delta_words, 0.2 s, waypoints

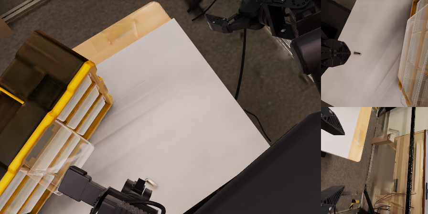R 142 773 474, -63 59 51, 65 2 76, 108. L -55 782 1, 0 98 18, 44 -17 88, 0. Camera 969, 0 97 24, 100 0 0

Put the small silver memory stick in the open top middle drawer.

L right 17 down 11 away 5 cw 1 tipleft 1 open 15
